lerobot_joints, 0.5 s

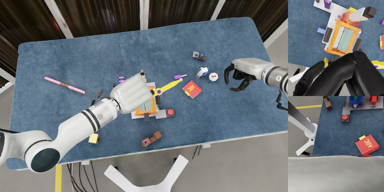R joints 38 -32 17 -108 -68 10 15, 365 -322 171, -27 58 -77, 96 12 -25, 19, tips -17 98 106, -35 116 133, -30 86 77, -42 86 60, -61 81 54. L joints -77 -62 -6 -124 47 48 64, 350 3 207, 8 -11 -99, 33 -94 13, 40, tips 11 90 117, 34 124 142, 31 83 84, 45 84 67, 61 81 58. Camera 147 10 760, 35 -5 -93, -14 -99 0
{"right_j1.pos": 37.9, "right_j2.pos": -32.0, "right_j3.pos": 17.3, "right_j4.pos": -108.0, "right_j5.pos": -67.9, "right_j6.pos": 10.1, "right_j7.pos": 14.9, "right_grip.pos": 18, "right_thumb_x.pos": -16.8, "right_thumb_y.pos": 97.8, "right_thumb_z.pos": 106.4, "right_index_x.pos": -34.7, "right_index_y.pos": 115.6, "right_index_z.pos": 132.9, "right_middle_x.pos": -30.1, "right_middle_y.pos": 86.3, "right_middle_z.pos": 77.4, "right_ring_x.pos": -42.1, "right_ring_y.pos": 85.6, "right_ring_z.pos": 60.0, "right_little_x.pos": -61.0, "right_little_y.pos": 80.6, "right_little_z.pos": 53.9, "left_j1.pos": -77.3, "left_j2.pos": -61.9, "left_j3.pos": -5.6, "left_j4.pos": -124.5, "left_j5.pos": 46.6, "left_j6.pos": 47.7, "left_j7.pos": 64.1, "left_grip.pos": 39, "left_thumb_x.pos": 11.4, "left_thumb_y.pos": 90.3, "left_thumb_z.pos": 117.0, "left_index_x.pos": 33.5, "left_index_y.pos": 123.9, "left_index_z.pos": 142.4, "left_middle_x.pos": 30.8, "left_middle_y.pos": 83.2, "left_middle_z.pos": 83.7, "left_ring_x.pos": 44.5, "left_ring_y.pos": 83.9, "left_ring_z.pos": 67.5, "left_little_x.pos": 60.9, "left_little_y.pos": 80.8, "left_little_z.pos": 57.7}

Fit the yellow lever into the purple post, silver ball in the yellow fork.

{"right_j1.pos": 45.7, "right_j2.pos": -40.5, "right_j3.pos": 26.4, "right_j4.pos": -98.7, "right_j5.pos": -64.9, "right_j6.pos": -16.0, "right_j7.pos": 17.7, "right_grip.pos": 18, "right_thumb_x.pos": -16.8, "right_thumb_y.pos": 97.8, "right_thumb_z.pos": 106.4, "right_index_x.pos": -34.7, "right_index_y.pos": 115.6, "right_index_z.pos": 132.9, "right_middle_x.pos": -30.1, "right_middle_y.pos": 86.3, "right_middle_z.pos": 77.4, "right_ring_x.pos": -42.1, "right_ring_y.pos": 85.6, "right_ring_z.pos": 59.9, "right_little_x.pos": -61.0, "right_little_y.pos": 80.6, "right_little_z.pos": 53.9, "left_j1.pos": -95.6, "left_j2.pos": -68.7, "left_j3.pos": -3.7, "left_j4.pos": -121.3, "left_j5.pos": 30.8, "left_j6.pos": 41.1, "left_j7.pos": 70.4, "left_grip.pos": 0, "left_thumb_x.pos": 11.4, "left_thumb_y.pos": 90.3, "left_thumb_z.pos": 117.0, "left_index_x.pos": 33.5, "left_index_y.pos": 123.8, "left_index_z.pos": 142.4, "left_middle_x.pos": 30.8, "left_middle_y.pos": 83.2, "left_middle_z.pos": 83.7, "left_ring_x.pos": 44.5, "left_ring_y.pos": 83.9, "left_ring_z.pos": 67.5, "left_little_x.pos": 60.9, "left_little_y.pos": 80.8, "left_little_z.pos": 57.7}
